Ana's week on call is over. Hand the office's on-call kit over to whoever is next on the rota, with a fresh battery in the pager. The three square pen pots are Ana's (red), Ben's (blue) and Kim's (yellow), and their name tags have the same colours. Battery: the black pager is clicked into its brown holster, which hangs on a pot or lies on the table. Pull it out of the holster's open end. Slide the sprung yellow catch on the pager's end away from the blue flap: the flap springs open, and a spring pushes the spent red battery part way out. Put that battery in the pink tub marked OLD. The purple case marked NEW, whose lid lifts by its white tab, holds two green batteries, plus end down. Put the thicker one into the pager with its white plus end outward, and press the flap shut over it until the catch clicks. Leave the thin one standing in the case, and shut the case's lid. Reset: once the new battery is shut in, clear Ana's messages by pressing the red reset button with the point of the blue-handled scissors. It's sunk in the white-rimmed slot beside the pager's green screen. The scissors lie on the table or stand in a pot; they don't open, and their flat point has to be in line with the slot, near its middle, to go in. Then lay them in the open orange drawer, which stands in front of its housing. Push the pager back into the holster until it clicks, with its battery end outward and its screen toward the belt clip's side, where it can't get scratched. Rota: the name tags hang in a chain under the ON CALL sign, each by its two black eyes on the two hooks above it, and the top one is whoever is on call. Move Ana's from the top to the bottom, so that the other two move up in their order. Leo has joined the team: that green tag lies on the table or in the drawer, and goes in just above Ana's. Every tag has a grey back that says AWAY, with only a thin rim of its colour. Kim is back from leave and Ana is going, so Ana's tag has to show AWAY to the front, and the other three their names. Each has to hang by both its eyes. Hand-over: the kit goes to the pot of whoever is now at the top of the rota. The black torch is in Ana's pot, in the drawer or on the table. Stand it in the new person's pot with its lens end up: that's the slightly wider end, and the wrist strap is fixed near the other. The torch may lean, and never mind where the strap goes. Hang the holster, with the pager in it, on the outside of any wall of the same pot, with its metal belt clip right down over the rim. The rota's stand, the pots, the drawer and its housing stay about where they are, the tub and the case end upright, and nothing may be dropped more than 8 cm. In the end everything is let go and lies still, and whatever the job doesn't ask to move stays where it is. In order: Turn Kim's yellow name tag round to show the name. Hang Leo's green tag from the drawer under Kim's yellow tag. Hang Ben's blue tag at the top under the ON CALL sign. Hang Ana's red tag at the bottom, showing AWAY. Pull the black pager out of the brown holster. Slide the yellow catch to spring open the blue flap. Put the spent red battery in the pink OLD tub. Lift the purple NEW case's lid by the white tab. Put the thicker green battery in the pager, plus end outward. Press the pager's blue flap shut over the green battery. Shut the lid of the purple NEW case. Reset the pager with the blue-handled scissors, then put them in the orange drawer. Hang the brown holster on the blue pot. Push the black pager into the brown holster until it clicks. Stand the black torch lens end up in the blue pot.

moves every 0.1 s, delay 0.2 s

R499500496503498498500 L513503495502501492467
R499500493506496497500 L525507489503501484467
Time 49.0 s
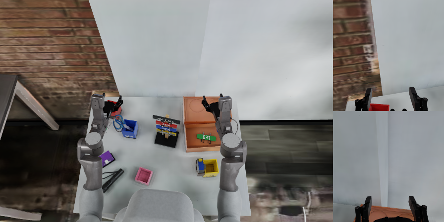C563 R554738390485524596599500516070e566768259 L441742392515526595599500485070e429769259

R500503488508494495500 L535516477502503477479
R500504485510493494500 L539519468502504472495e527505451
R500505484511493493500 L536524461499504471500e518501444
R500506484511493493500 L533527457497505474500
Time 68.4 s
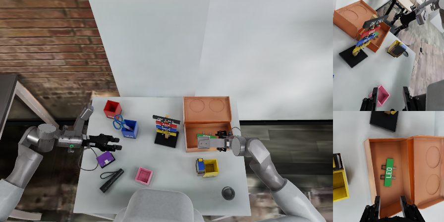C563 R560765347485592536506465593038e620722265 L456733330588546506534445424047e367701250

R520550532472514472500e452431599
R521551538473512471500e437438599
R524537538480509474500e439450579
R522521535489506479500e449464554
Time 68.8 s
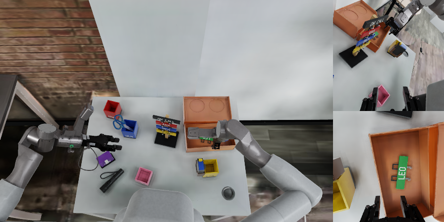C563 R558782351504600506511494599038e613709286 L456733330588546506534445424047e367701250

R500500500500500500500
R500500500500500500500
R504501492496502501500
R503504500
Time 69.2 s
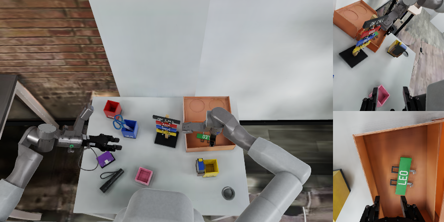C563 R558784352507600500513500599038e607703295 L456733330588546506534445424047e367701250

R502502500
R502502499e500508499
R505502505499502497500
R507501510499504495500e488486512
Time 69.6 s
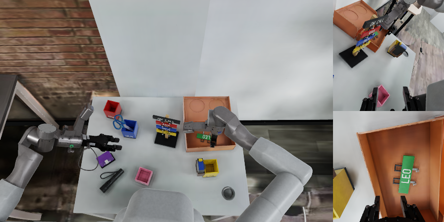C563 R558784352508600499513500599038e606702296 L456733330588546506534445424047e367701250

R506500508499502495500e490482511
R507499510500501495500
R507502511500502495500
R506503509500503496500
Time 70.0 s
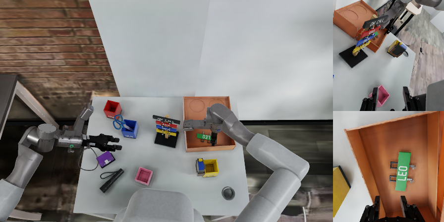C563 R561785356514599497516501599038e603699299 L456733330588546506534445424047e367701250

R504501505e493487506
R504502504500501498500e493484506
R506501507501500496500
R505503507500501497500
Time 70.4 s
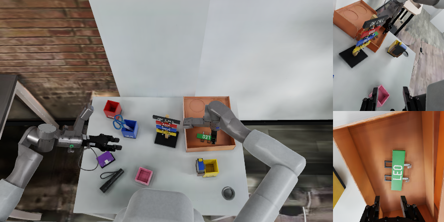C563 R562786357517598496519501598038e600697301 L456733330588546506534445424047e367701250

R504504506500501497500
R504504505e490489506
R502503502e493489504
R504498504
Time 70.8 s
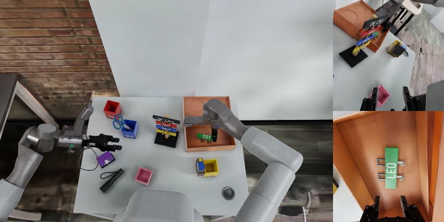C563 R563788359519598495520501598038e597695303 L456733330588546506534445424047e367701250

R502498502
R501499501
hold
hold
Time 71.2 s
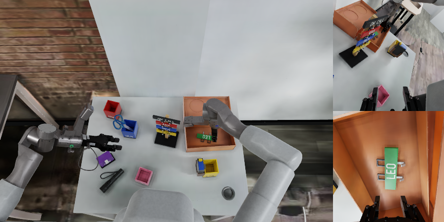C563 R564788360521598496520500598038e596694304 L456733330588546506534445424047e367701250

hold
R501508500
R501514500
R501513499
R500510500e494497504
R500509500e494495504
R503508501
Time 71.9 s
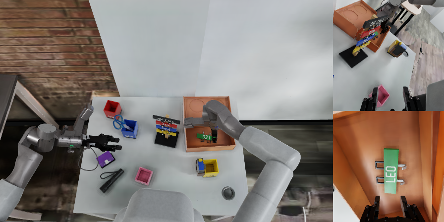C563 R564793360520598495520501598038e596695305 L456733330588546506534445424047e367701250

R502505500
R500506499
R500507499
R500508499e495498503
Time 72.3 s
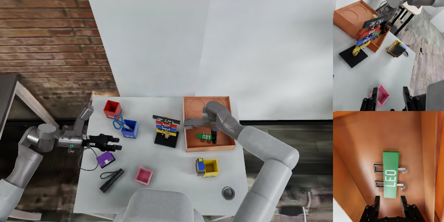C563 R564795360521598496520500598038e594694306 L456733330588546506534445424047e367701250

R500508500e495497503
R502503501
R502503500
R502503499
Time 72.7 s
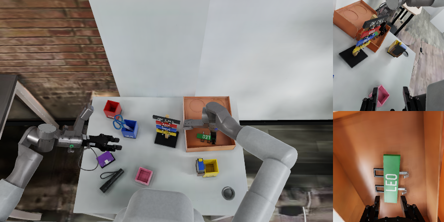C563 R564797360520598496520500598038e593694306 L456733330588546506534445424047e367701250

R502503499
R502503499
R502503499
R502503499
R502503498
R502503498
R502503498
R502503498
R502503498
R502503498
R502503498
R502503498499500499462
R502503498499500499462
R501502498499500500475
R500502498500500500478
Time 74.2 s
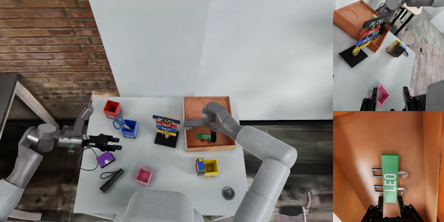C563 R564797360521598496520500598024e593694306 L456733330588546506534445424047e367701250

R500502498500500500478
R500502498500500500478
R500502498
R500502498
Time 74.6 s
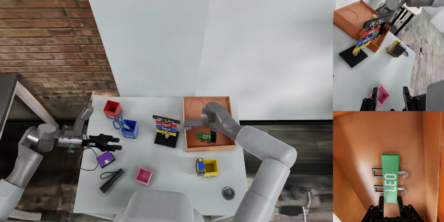C563 R564797360521598496520499598024e593693306 L456733330588546506534445424047e367701250

R500502498
R500502498
R501502498
R501502498
R500502498
R500502498
R500502498
R500502498
R501502498
R501502498
R500501498
R500493498
R500484498
R501471501
R502463502
R501457505501498502490
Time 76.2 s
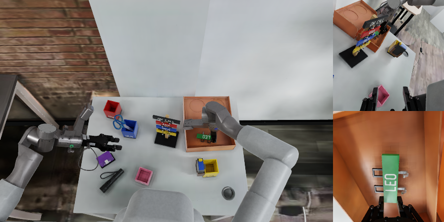C563 R564792359521598495519501598024e594690305 L456733330588546506534445424047e367701250

R500454507501496504490e505469490
R499448512503489508490e510467484
R498442515504483511490
R493441511505478510490
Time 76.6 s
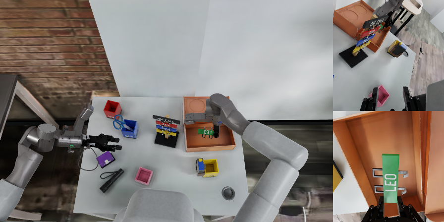C563 R563774361515599498510501600024e597680301 L456733330588546506534445424047e367701250

R488443508506473508490
R482452500506470503490
R480461495506470499490e499474486
R476472488506469496490e494473488
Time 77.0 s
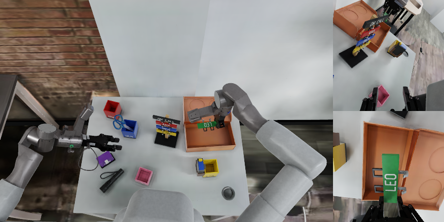C563 R558753364503600507472494596024e600671294 L456733330588546506534445424047e367701250

R477478487507469492490
R475485484507469490490
R473490483507469490490
R471495481507469489490
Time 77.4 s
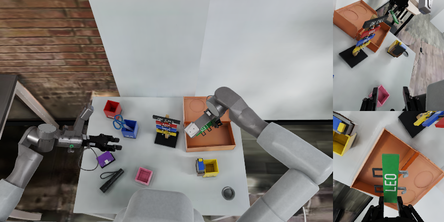C563 R547744358508598519428492569024e598662290 L456733330588546506534445424047e367701250

R471498481507470488490e482477496
R470502480507470487490e478476498
R473504481507470485490
R472509480507470486490
